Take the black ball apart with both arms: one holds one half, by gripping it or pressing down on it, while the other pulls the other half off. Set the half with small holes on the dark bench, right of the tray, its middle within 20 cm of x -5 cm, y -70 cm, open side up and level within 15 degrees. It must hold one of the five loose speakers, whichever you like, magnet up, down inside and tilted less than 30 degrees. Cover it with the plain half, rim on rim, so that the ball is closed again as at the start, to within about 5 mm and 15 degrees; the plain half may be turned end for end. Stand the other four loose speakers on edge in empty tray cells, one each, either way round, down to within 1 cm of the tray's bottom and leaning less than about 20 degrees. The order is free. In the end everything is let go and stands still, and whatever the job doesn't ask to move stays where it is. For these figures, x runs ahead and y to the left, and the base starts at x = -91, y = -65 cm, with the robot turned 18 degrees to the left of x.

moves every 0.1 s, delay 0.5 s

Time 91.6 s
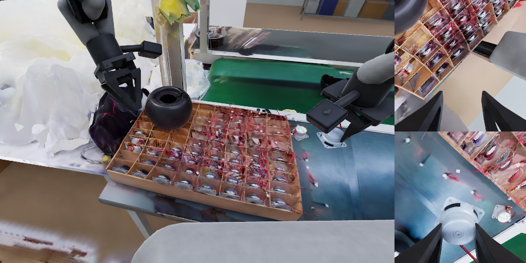C545 R572578325509600504450501586033e603493245 L467566334536584459554445436041e432501277

R437499533517466489490e477495537
R424499527517464492490e474497537
R414500517516462494490e472499536
R406500505515460497490e471501534
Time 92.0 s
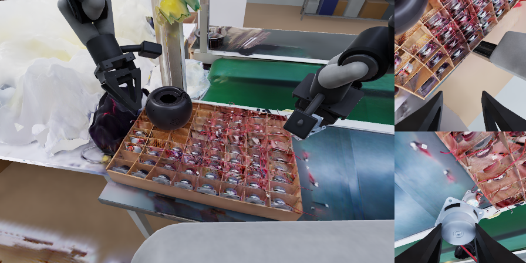C545 R565578338526593526428500569033e598490257 L467566334536584459554445436041e432501277

R403501491513460499490e470503530
R404502479512462501490e470504528
R409502469510464503490e471505525
R419502461507467504490e474505520
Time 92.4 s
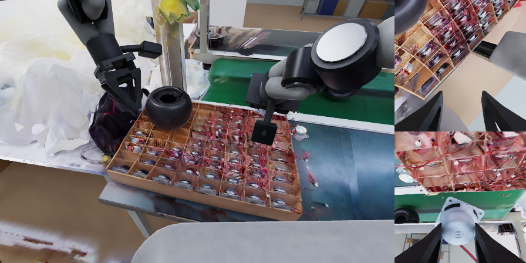C545 R539577351518578560404501528033e588488271 L467566334536584459554445436041e432501277

R431501460505471504490e477505516
R445500463504475504490e481505512
R461500469503481503490e486504509
R477500480501489502490e492502505
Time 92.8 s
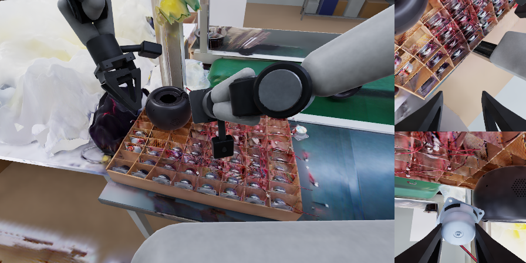C545 R501577347482564575403503474033e576489283 L467566334536584459554445436041e432501277

R490499491500495502490e497501502
R496498498
R498499499
R498499499
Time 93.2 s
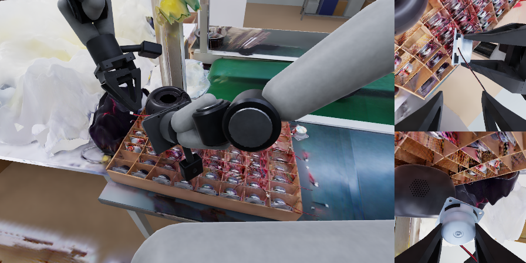C545 R477577333454557568418502443033e568491289 L467566334536584459554445436041e432501277

hold
L504506498e498503501
L510519492e494509503
L516529485e491514503
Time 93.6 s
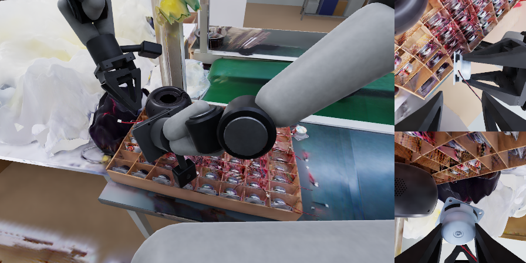C545 R472577329447556564423501436033e566492290 L467566334536584459554445436041e432501277

L513524485e493512502
L503510493e496505500
hold
L499497500
L499497500
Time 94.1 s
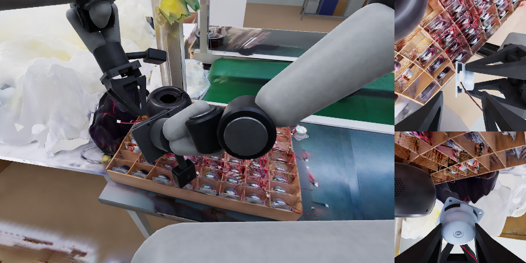C545 R471577328446555564424501435033e566492290 L469570333535584459554446435041e431502278

L499497500
L500498500
hold
hold
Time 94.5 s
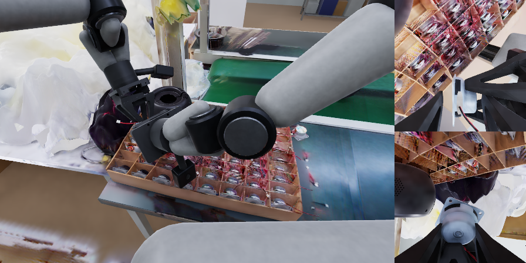C545 R471577328446555563424501435033e566492290 L472577329536583457553445436041e429505279

hold
hold
L500499500500500500469
L500499500500500500469
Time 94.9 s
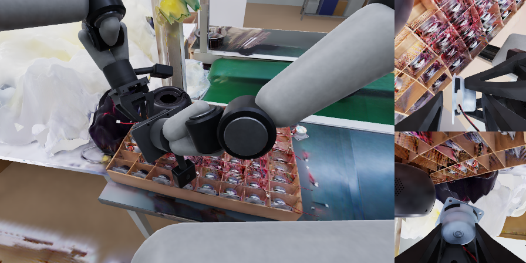C545 R471577328446555563424501435033e566492290 L472577329536583458554445437041e429505279

L500500500500500500482
L499500500500500500488
L499500500500500500488
L500500500500500500488
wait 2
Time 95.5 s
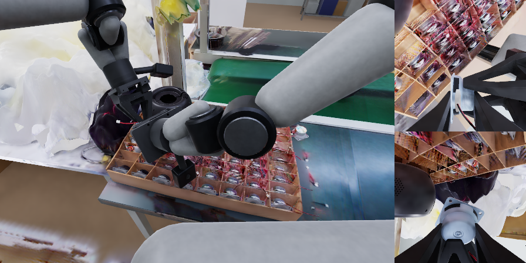C545 R471577328446555563424501435033e566492290 L472576329536583458554445437022e429505279

hold
hold
R501500500500500499518
R500500500500500499518
R500500500500500500512
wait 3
R509490490
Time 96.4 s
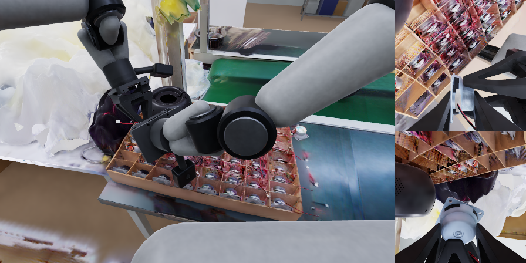C545 R471577328446555563424501435043e566492290 L472576329536583458554445437022e429505279

R518481479
R523479491494501504473
R524483509488503507473
R525483519485504509486
R523484516485503510500
R523485516484503510500
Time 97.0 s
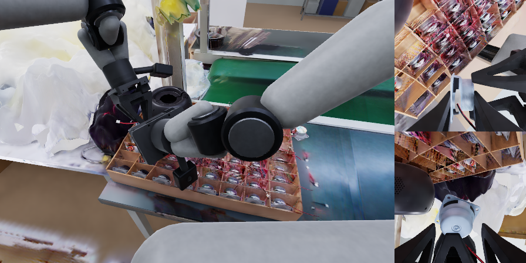C545 R472576326446555563424500435049e567491289 L472576329536583458554445437022e429505279

R523485514484503510500
R523485515485503510500e517503486
R523486514484503510500e514503489
R521484514485502510500
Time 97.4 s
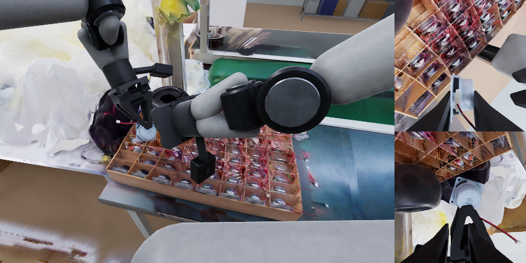C545 R481568326440560553425482436021e581489279 L472576329536583458554445437022e429505279

R521484514485502510500
R514493509490502505500
R505498504497501502500
R499501497
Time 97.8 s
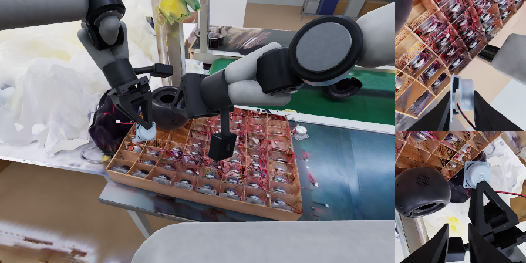C545 R490562331433562541428458445021e590491274 L472576329536583458554445437022e429505279

R499501498
hold
hold
hold
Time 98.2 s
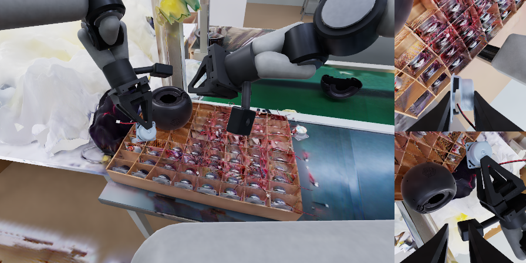C545 R497557336428561533431443455021e594492272 L472576329536583458554445437022e429505279

hold
L499501500501501499490e498501499
L497504502503503498490e495503497
L493507505506505496490e491506493
L488512506508507495490e487509490
L484514507510509495490e484511487
L482515508512510494490e482512484
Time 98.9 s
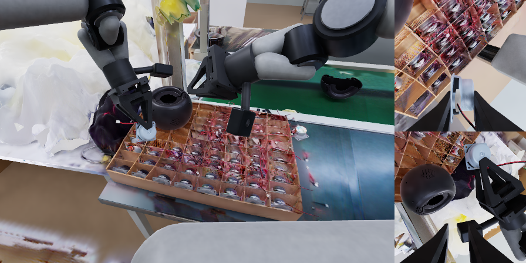C545 R496557336428561533432443455021e594492272 L472576329536583458554445436022e429505278

L481516507514511494490e482511480
L478517505515512495490e483510477
L478515504516513496490e484508476
L479513502516514497490e486505475
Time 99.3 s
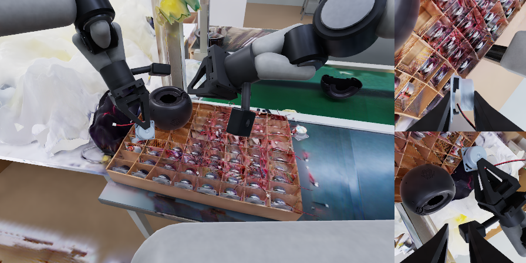C545 R496557335428561532432443455021e594492272 L471578331537585462547448429022e426507276

L480512497515514499490e489502475
L482510494515514500490e491499475
L485509491513515500490e494497477
L488509487510515501490e497495480
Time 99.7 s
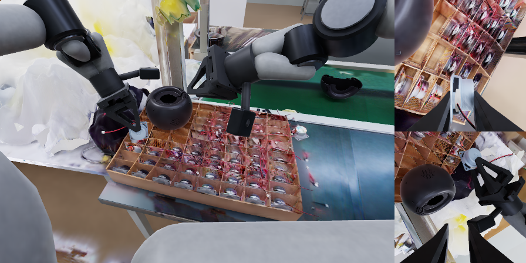C545 R496557335428561532432443455021e594492272 L463583336539589476526464410022e419511268

L491508485508514501490e498493484
L495506486507514501490e500493486
L496506487505511501490e500493490
L498505489503509501490e500494493
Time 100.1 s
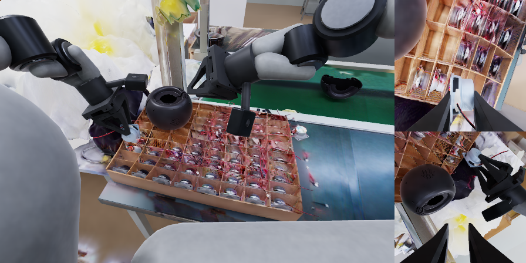C545 R496557335428561532432443455021e594492272 L457586336537592489504487401022e415512258

L498503493502506501490e500496496
L498502496e500498498
L499502498
hold
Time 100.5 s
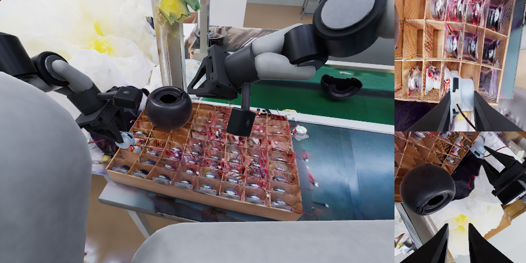C545 R496557335428561532432443455021e594492272 L455588332534594494486499401022e414510252

hold
hold
L500505498
L500509498
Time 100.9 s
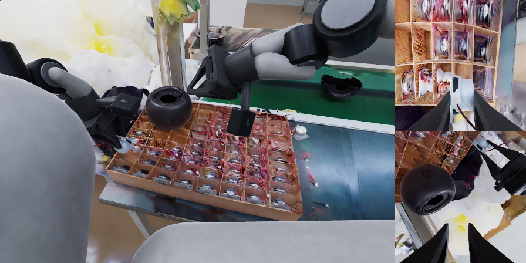C545 R496557335428561532432443455021e594492272 L455589329533594494478501402022e414509250

L499511497
L500511497
L500510497
L500508498
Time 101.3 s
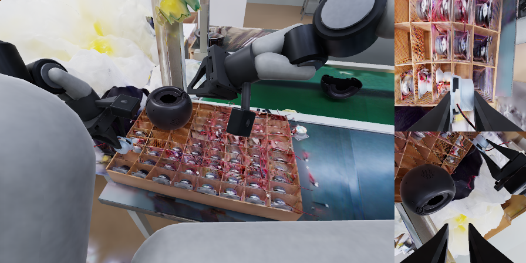C545 R496557335428561532432443455021e594492272 L455589329533594494478501403022e414509250

L500506498
L500504501
L501502503
L501502503
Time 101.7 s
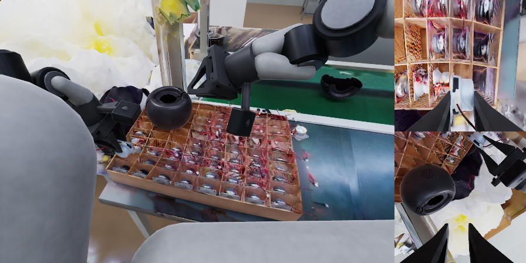C545 R496557335428561532432443455021e594492272 L454593328532594494477502403022e414510251

L499504501
L497505501
L498506500
L498506501
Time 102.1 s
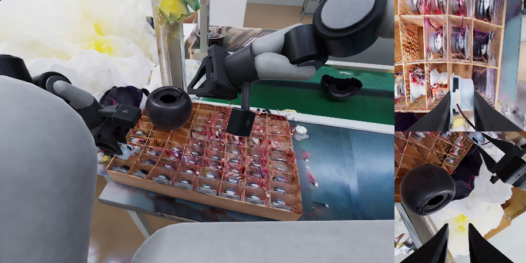C545 R496557335428561532432443455021e594492272 L454594328532594494477502403022e414510251

L498506501
L498507501
L498507501
L498507501
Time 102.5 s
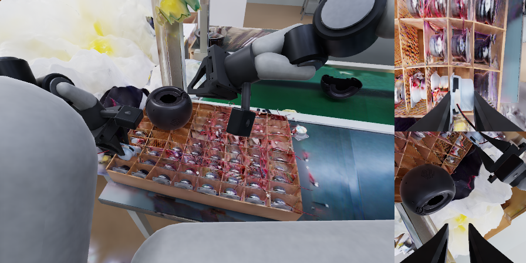C545 R496557335428561532432443455021e594492272 L455595328533594494476502403022e413511252

L497507500
L497507500
L497505500
L498503501
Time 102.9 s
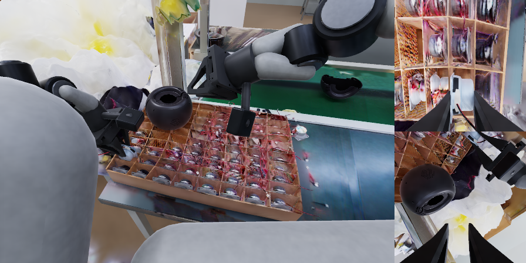C545 R496557335428561532432443455021e594492272 L455597328533594494476502403022e413512253

L498502501
L498502501
L497502501
L497502501
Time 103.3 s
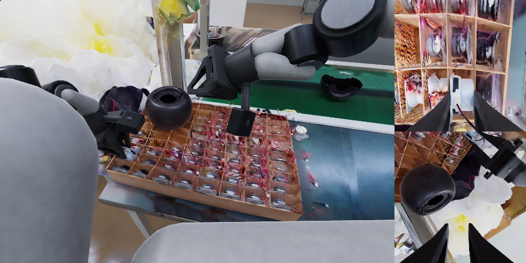C545 R496557335428561532432443455021e594492272 L455599328533594494476502403022e413513253

L498502500
hold
hold
hold
hold
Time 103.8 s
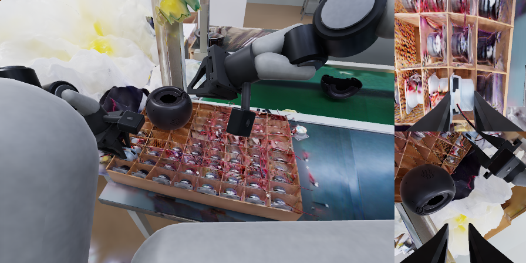C545 R496557335428561532432443455021e594492272 L455599329533594494476502403022e413513253

R499500503e499501503
R497502512497500500500e498506513
R493506524494500500500e495514528
R489510535490501501500e493523539
R486515539487501503500e491533546
R483518542484501506500e489543549
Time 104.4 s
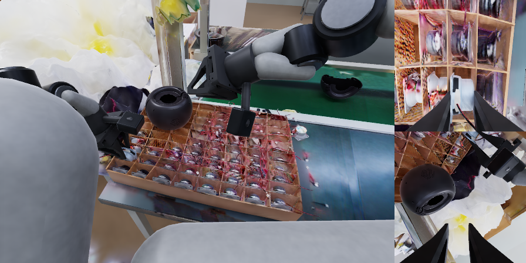C545 R496557335427561532432442455021e594493273 L454600329533594494477502403022e413513254

R483521542482502508500e487551547
R484523539480502510500e485556542
R488525533479502512500e484557534
R492527528480503513500e485555525
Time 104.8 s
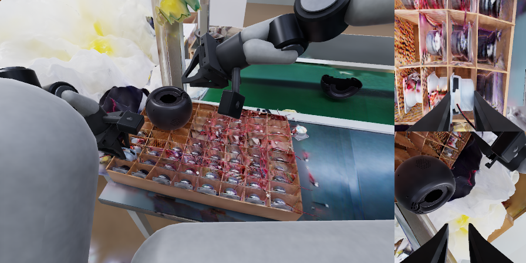C545 R492557346425561526434437459021e592499284 L454600329533594494477502403022e413513254

R495528520482503512500e486548517
R497524513485503510500e488538511
R498516507490501506500e492523506
R499507502496500502500e496509503
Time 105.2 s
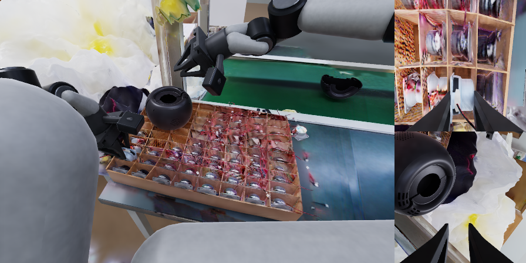C545 R486561365418555514443420478021e587518301 L454600329533594494477502403022e413513254

R498501500
hold
hold
hold
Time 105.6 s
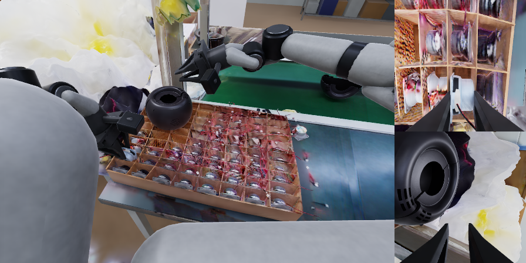C545 R485569373410544507456410498021e582535308 L454600329533594494477502403022e413513254

L500500500500500500514
L500500500500500500514
L500499500500500500511
hold
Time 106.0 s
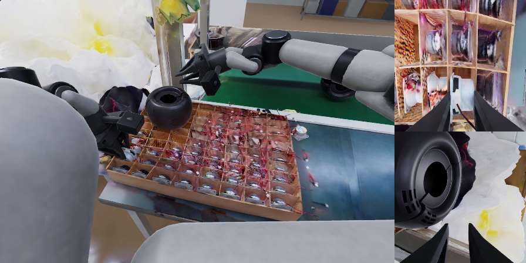C545 R485571373409542505458409502021e581538309 L454600329533594494477502403022e413513254

hold
hold
hold
L500488500
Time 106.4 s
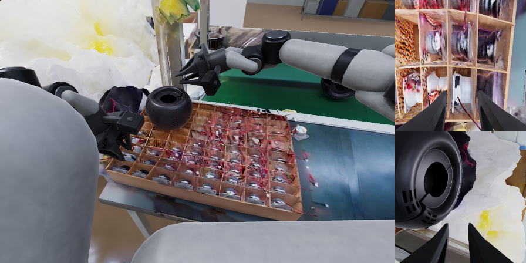C545 R485571373409542505458409502021e581538309 L454600329533594494477502403034e413513254

L500476500
L511468512
L520466526501501502500
L530468531502502502500
L531470529
L529469530501503501539
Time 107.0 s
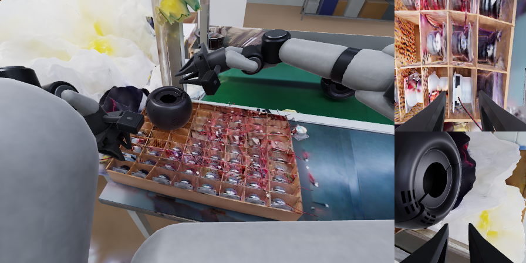C545 R485571373409542505458409502021e581538309 L454598329533594494477502403035e413513254

L526469532502502503539
L528469532502502503524
L529468531502503502506
L518480519e512499521
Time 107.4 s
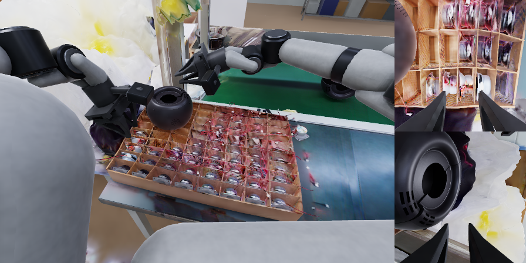C545 R485571373409542505458409502021e581538309 L461586338530595495478502402035e413515259

L509491505e506493506
L501497499
L501497500
L501498500
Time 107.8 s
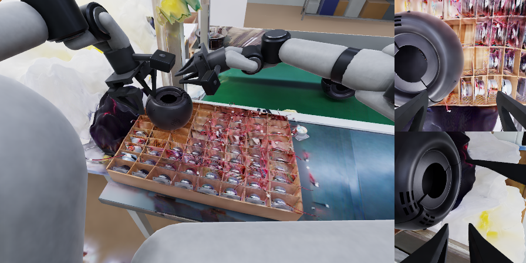C545 R485571373409542505458409502021e581538309 L469575350526596496477502403072e414522271

L501498500
hold
hold
hold
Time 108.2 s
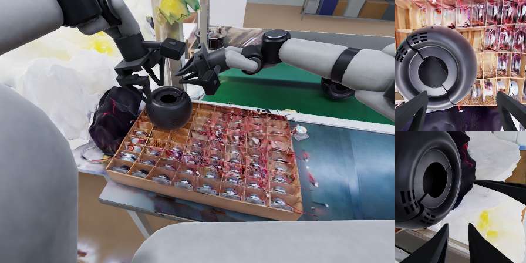C545 R485571373409542505458409502021e581538309 L474571354525597496475503403073e417522276

hold
R500502499
R499504497
R498506496
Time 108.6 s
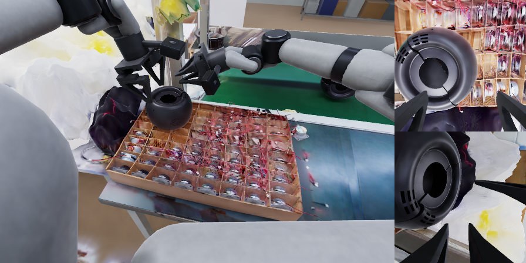C545 R485571373409542505458409502021e581538309 L474571354525597496475503403073e417522276

R498508496
R500507497
R501509498
R502510499
R502511500
R501510500
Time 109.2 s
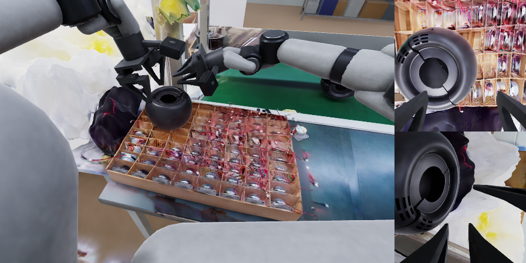C545 R483571372409542505458409501021e581538309 L474570354525597496475503403073e417522276

R501509500
R500509499
R500509499
R501512499
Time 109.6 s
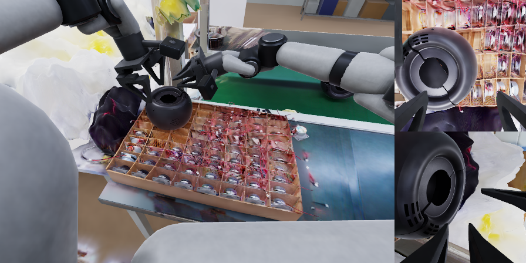C545 R483574372410543505457410501021e581539309 L474570354525597496475503403073e417522276

R500500500
R500500500500500500500
hold
hold
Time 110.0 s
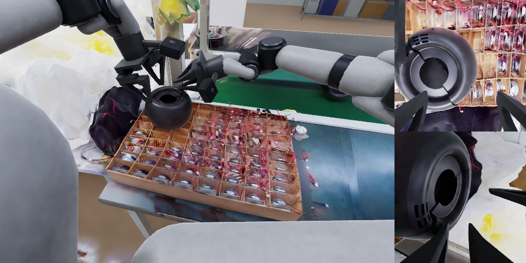C545 R484576372410543506457410501021e581540309 L474570354525597496475503403073e417522276

R501502500
R501502500 L504515499e500506503
R501502500 L511543497e500517506
L514554494e501522508
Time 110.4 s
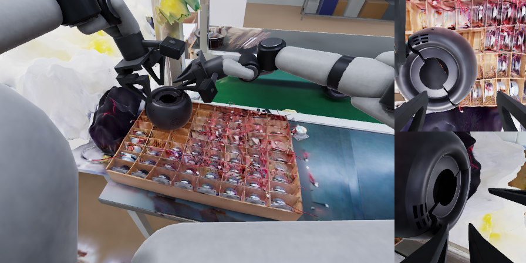C545 R483575372409542506458409501021e581540309 L474570354525597496475503403073e417522276

L511535492e501515506
L505507498
L501495503
L501498502
L502499501
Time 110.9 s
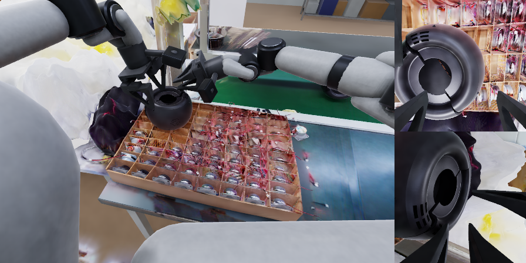C545 R483576372409542506458409501021e581540309 L475579355525597498476504403073e417524277

hold
hold
hold
hold
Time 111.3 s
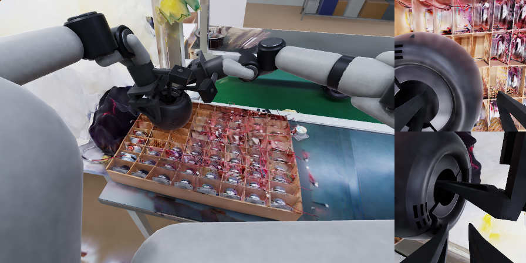C545 R483576372409542506458409501021e581540309 L477585353526596495475502403073e417528278

hold
hold
hold
hold
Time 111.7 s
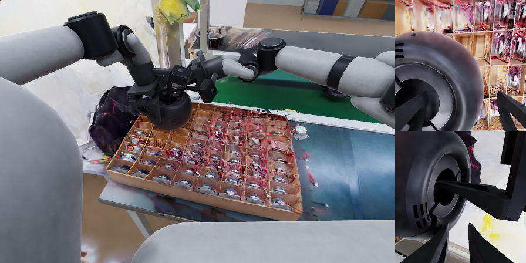C545 R483576372409542506458409501021e581540309 L477585353526597496475503403073e417527278

R500502500
R500503500
R500503500 L500500500500499500460
L500500500500499500460
L500500500500500500460
L499500500500500500461
L499500500500500500461
L499500500500500500461
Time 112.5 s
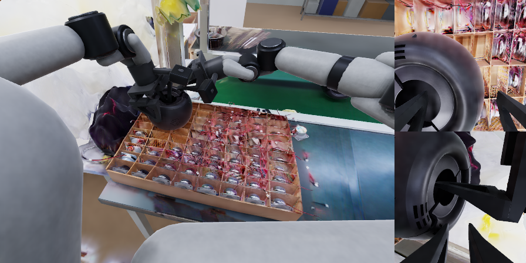C545 R483576372409541506459409500021e581540309 L477585354525597496476503403066e417528278

L500495499
L500491498
L503492493
L505494487
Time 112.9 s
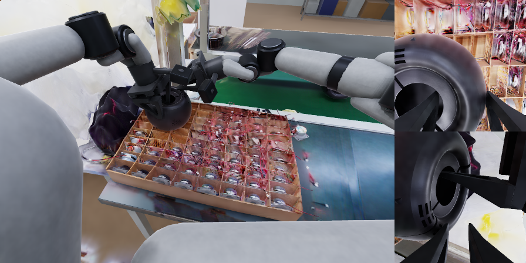C545 R483576372409541506459409500021e581540309 L477585353525597496476503403049e417527278

L504497484
L503498486
L502499487e500488492
L503499487e500488492
L502497491
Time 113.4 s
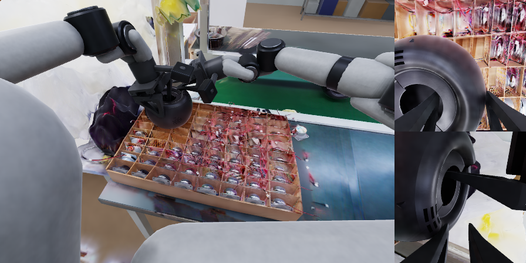C545 R483576372409541506459409500021e581541309 L479583352525597497475504403049e417526277

R504484500 L503482489
R508466499 L504469483
R506469500 L503476488
R502479502 L499491496
